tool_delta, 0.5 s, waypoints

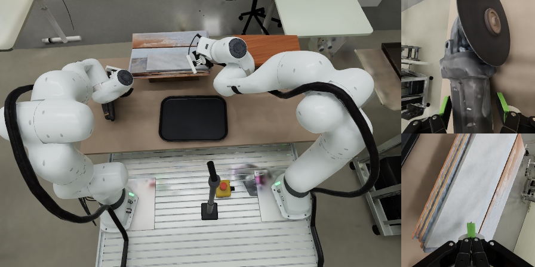R -21 865 810, -41 71 57, -42 -71 57, 0. L -510 1036 697, -55 79 27, 83 51 22, 76. Camera 1069, -1 91 42, 100 2 0

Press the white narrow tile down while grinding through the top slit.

R499500500500500500499 L501500501501500499445
